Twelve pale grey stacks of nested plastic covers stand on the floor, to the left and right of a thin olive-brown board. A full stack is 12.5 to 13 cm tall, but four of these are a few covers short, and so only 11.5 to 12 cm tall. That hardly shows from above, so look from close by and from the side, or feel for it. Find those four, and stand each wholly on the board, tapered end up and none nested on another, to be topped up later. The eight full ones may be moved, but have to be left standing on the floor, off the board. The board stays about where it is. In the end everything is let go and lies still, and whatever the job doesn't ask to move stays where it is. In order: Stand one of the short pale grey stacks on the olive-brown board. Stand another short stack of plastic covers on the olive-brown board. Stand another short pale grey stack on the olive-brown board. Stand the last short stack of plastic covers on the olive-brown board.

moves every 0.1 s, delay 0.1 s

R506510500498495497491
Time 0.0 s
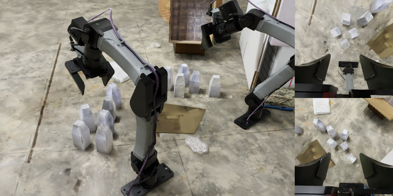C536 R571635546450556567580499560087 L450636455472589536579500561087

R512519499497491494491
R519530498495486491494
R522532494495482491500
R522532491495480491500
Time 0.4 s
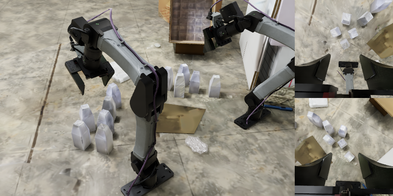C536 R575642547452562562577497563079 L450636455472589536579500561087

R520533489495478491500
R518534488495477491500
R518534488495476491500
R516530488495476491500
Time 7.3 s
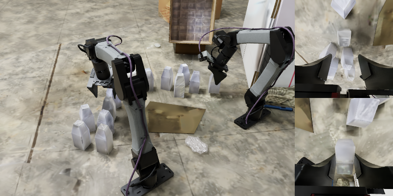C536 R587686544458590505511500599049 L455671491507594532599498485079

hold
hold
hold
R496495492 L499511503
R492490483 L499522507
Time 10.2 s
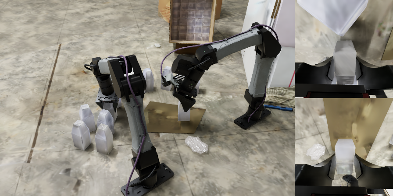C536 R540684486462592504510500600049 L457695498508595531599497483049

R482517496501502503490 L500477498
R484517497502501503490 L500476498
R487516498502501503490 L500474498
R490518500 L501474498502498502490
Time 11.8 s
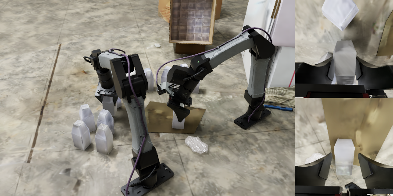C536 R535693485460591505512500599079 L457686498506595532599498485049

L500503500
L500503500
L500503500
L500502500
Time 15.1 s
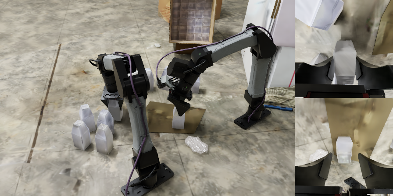C536 R535682485459591506511499599079 L466691494511596525598494482049

R515455532501504507500 L538477503508498504490
R519466542501504507500 L536480503507498504490
R520473544501503507500 L537484501506498503490
R522482541501501507500 L538485500506498503490
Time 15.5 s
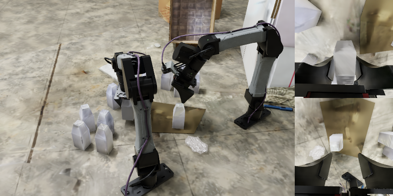C536 R539671494455589509516498599079 L480689493510596525598495479049

R524489539500500506500 L538484500507497503490
R522491538499499507500 L538484501507497503490
R519490537499499508500 L537484502507497502490
R516488536499499510500 L533487502507497502490
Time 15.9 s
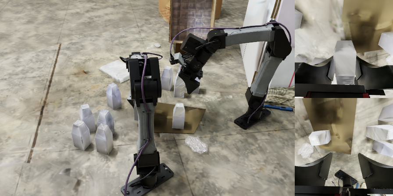C536 R548670509455588513520496598079 L495688491510596525597496476049

R513487535500498511500 L530490502507497501490
R512487536500498512500 L524493503507497501490
R511486536500497513500 L520495505507498501490
R511487536501497513500 L514497506508498501490
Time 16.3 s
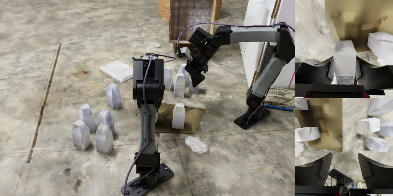C536 R555670521453587514524497597079 L506690489511597524597495475049

R510486536501496513500 L510498507508498501490
R510486535502496513500 L506498508508498501490
R509486535502496513500 L503497510508498501490
R508487531503496513500 L501496511508498501490
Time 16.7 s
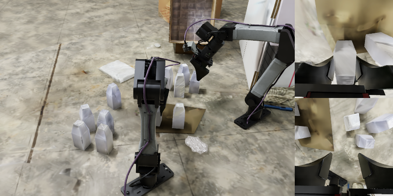C536 R562670534450585515527499596079 L509693488511597523596496474049

R506486529503496513500 L500497510508498501490
R504487525504496513500 L500498509507498501490
R502487523504496513500 L500499509507498501490
R499489519504496512500 L500499509507498501490
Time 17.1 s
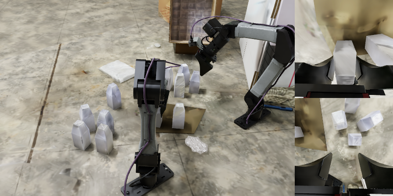C536 R568669544445582516528500596079 L509695488510596525597496475049

R498490517504497512500 L500502509507498501490
R497492514503498512500 L500502510506498501490
R497492513503499512500 L500501510506499501490
R496492512503499512500 L500501510505499501530
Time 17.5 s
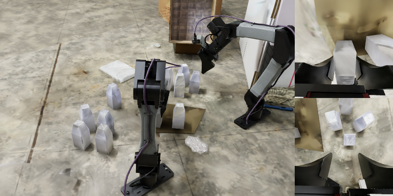C536 R570670549441579517529501596079 L510695488510596526597497475049

R495491511504499512500 L500501510505499501530
R494491510504498510500 L500501510505499501528
R494492509504498509500 L499500508504499501500
R494493508504498508500 L499499506503499501500
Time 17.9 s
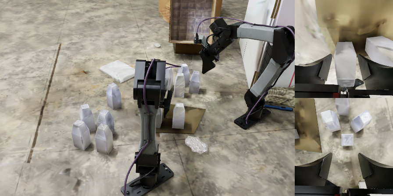C536 R571671551439577517529502596079 L510696489510595528597497475078

R494496507504498508500 L499499503
R494495505503499507500
R494493505503499507500
R493490505503499507500
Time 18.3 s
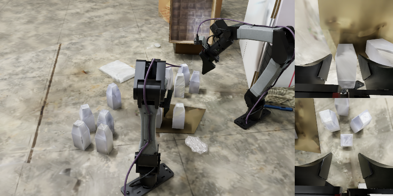C536 R571672551438577517529501596079 L509696490509595531597499476078

R494490505503499507500
R494491504503499507500
R494491504503499507500
R495491503503499506500
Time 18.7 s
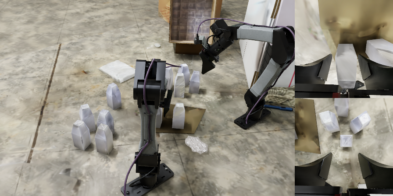C536 R571672552437575518529501596079 L509696490509595531597499476078

R496491502502499505500
R498493501502499503500
R499495500
R500498500
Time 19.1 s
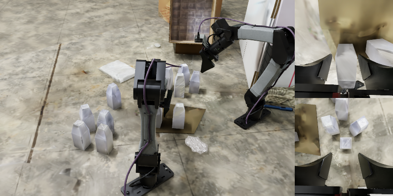C536 R570670553433572518528501596079 L509696490509595531597499476078

hold
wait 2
R497511502499501498500 L500486499500499500500
R494522505499501496500 L500473499500498500500
R491536506498501493500 L499458499501497500500
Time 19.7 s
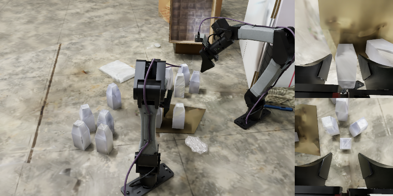C536 R569670553433572519527500596079 L509695490509595530597499476078

R490547508497501491500 L498446502503497500500
R490551509498502492500 L495440500504497500500
R490549510499503494500 L492442495502497500500
R490543510500503496500 L485448487500496500500
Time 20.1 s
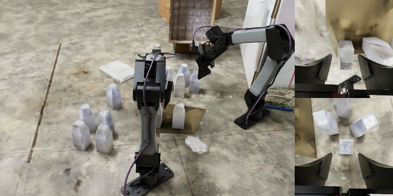C536 R567683554436576515525502597079 L509683491508594532598499478078

R489538509501503497500 L479453481500496500500
R491531508501504498500 L471458476500495500500
R493527506501504498500 L468461474501496500500
R495519506501504498460 L467465474502498501500
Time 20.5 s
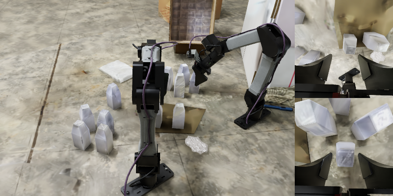C536 R564693555437576515525501597079 L503672487506595532599499484078

R497514504500504497460 L467468474502499500500
R499510503499504497460 L468470474502500500500
R500510501498503497460 L469470475503501499500
R500510500498503497460 L471471475503502499500
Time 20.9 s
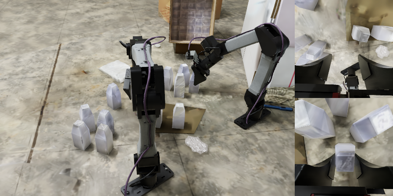C536 R563694556437576517526499597049 L491665479502595532600501491078

R500510500498503497460 L472470476504502499500
R501510500498503497490 L475472478504502499500
R503510499498502496490 L478474480504502499500
R504504497498501496490 L483476482504503499500
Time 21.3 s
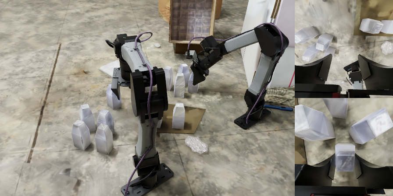C536 R562694557436575518527500596049 L480660472500595532600501496078

R505498495498501496490 L486478485504503499500
R506494495498500496490 L489479487504502499500
R507490494498500496490 L491480490505502499500
R506486495498500497490 L493481491505501499500
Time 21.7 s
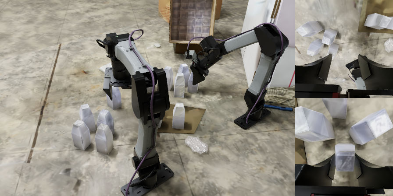C536 R562694557437575519528500596049 L474656468500595532600501499078

R505484495498500497490 L495482493505501499500
R504482496 L496483494505500500500
R503480497 L497483495505500500500
R501478498 L496483495505501500500
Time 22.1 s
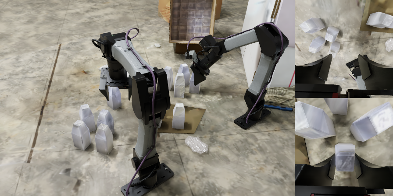C536 R564694555441579517529501596049 L471655465499595533600500502078

R500476499 L496483495505501500500
R499474500503499503490 L496483496505502500500
R498471500503499503490 L497484496505503500500
R497472501504499504490 L498485497505503500500
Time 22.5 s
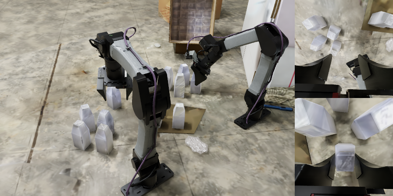C536 R565693554442580515529503596049 L469654464498594533600500504078

R497473502504499504490 L500487498505503500500
R497477502504499504490 L502487500505503500500
R497478502504499504490 L503487501505503500500
R497478502504499504490 L503487500505503500500
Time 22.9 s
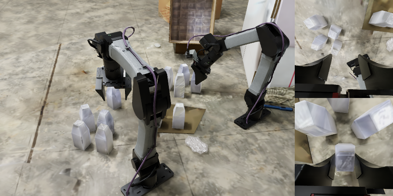C536 R565692554442580515529503596049 L468653463498594533600500504078

R497478502504500504490 L503487500505503500500
R497480502503499503490 L502489500504502500500
R497487502502499502490 L502493500503502500500
R499496500 L501498500
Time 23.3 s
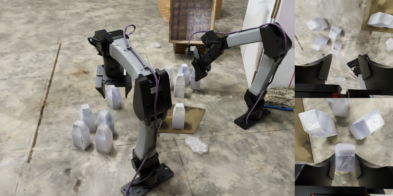C536 R564687555440578518529500596049 L469650463498593537600501502078

R500502498
R500502498
hold
hold
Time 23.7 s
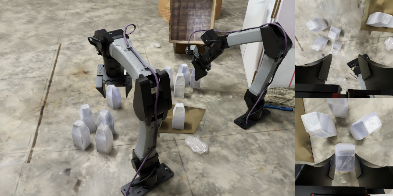C536 R564686555440578518529500596049 L469650463500593537600500501078

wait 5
R500497489
R500493479
R502492466
R506496458
R509504455498502498490
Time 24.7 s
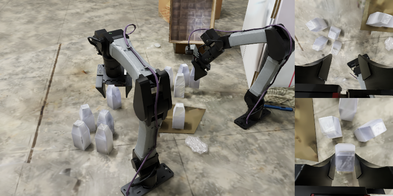C536 R562682548437576516524499597049 L469650463500593537600500501078

R508508457497500496490
R503509460497497496490
R497508463498495496490
R490508466499494496490
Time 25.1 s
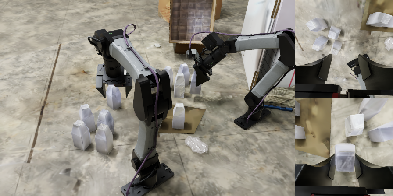C536 R560681533435575510515500599049 L469650463500593537600500501078

R484508469499494496490
R478507476500494497490
R471506482500494497490
R463502489501494499490
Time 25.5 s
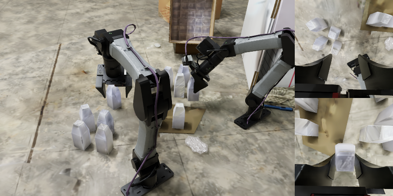C536 R554683520437578498500502600049 L469650463500593537600500501078

R456495492502493502490
R454494492503492503490
R454495491503492503490
R458499490502490503490
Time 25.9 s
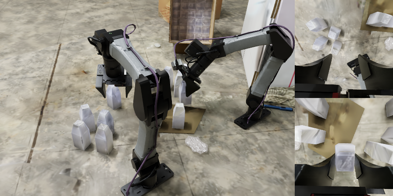C536 R543683514439579490488503599049 L469650463500593537600500501078

R462502491502489503490
R468505493502488503490
R471507493502487503490
R476509495501489504490
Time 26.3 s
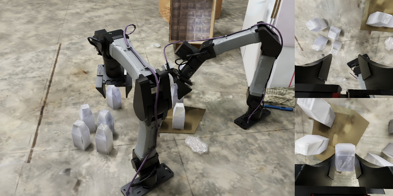C536 R533685511441579484477502597049 L469650463500593537600500501078

R479510497501492504490
R484510498501495504490
R486510499501497503490
R488510500501498503490
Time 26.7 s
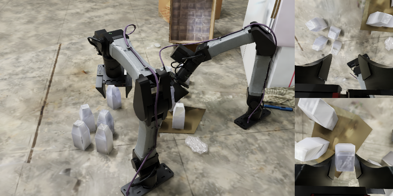C536 R530688509441578480470502595049 L469650463500593537600500501078

R491513501
R493515501
R496516501
R498519500
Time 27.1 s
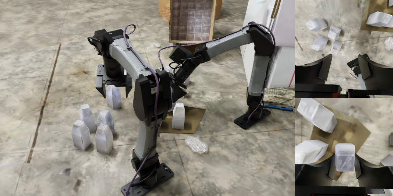C536 R527688509439577480469500595049 L469650463500593537600500501078

R500521500
R500519500
R500516500
R500513500500500499530
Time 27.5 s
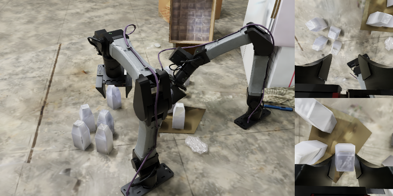C536 R527690509439577480469500595049 L469650463500593537600500501078

R500512500500500499530
R501513500500500499528
R502512500
R502509500
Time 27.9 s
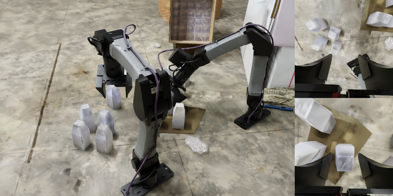C536 R527692509439577480469500595078 L469650463500593537600500501078

R501503500
hold
hold
hold
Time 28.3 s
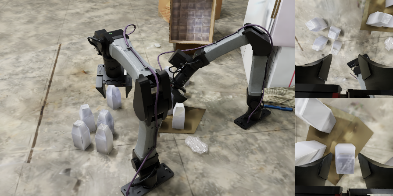C536 R527694509440577480469501595078 L469650463500593537600500501078

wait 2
R500486500
R500471500
R501448504500500499500
R501426508
R507425517501501500500
R517437523
